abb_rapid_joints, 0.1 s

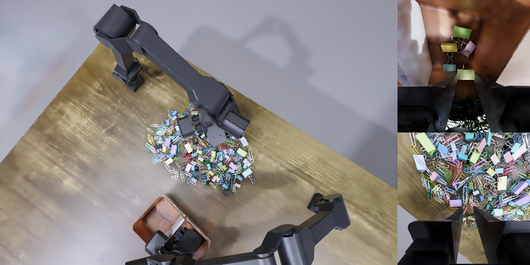R joints 4 105 77 -62 0 36, -5 -65 74, 0 0 -100, 81 -58 0, 19. L joints 44 141 130 -77 -15 138, 385 96 70, 21 16 -96, 1 99 17, 29. Camera 152 7 772, -17 -11 -98, -57 82 0
T_ROB_R: MoveAbsJ [3.8,105.3,77.4,-61.7,0.0,36.5], vmax, fine, tool0;
T_ROB_R: g_MoveTo 19.2;
T_ROB_L: MoveAbsJ [44.5,140.7,130.3,-77.0,-15.3,138.3], vmax, fine, tool0;
T_ROB_L: g_MoveTo 29.0;

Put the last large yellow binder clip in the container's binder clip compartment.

T_ROB_R: MoveAbsJ [4.4,105.6,77.6,-61.5,0.2,37.0], vmax, fine, tool0;
T_ROB_R: g_MoveTo 19.8;
T_ROB_L: MoveAbsJ [44.5,141.6,129.7,-75.9,-15.2,138.2], vmax, fine, tool0;
T_ROB_L: g_MoveTo 23.2;
